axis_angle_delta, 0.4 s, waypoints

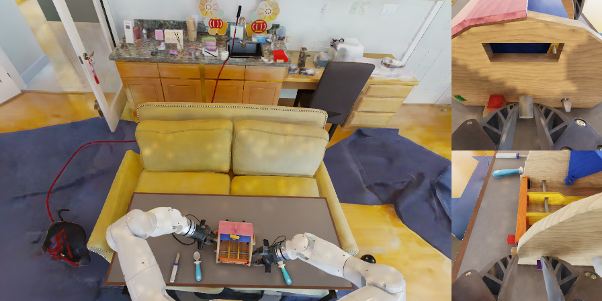R 321 -97 248, -1 70 -71, 100 0 -1, 24. L 407 97 252, 1 -72 -70, -100 -1 -1, 15. Camera -59 54 1451, 67 1 -74, 5 -100 3

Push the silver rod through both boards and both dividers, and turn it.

right position: 0.2 -0.4 -0.2; rotation: -0.78 -0.29 -0.55 0.6; gripper: 2.4
left position: 0.0 0.0 0.0; gripper: 0.0
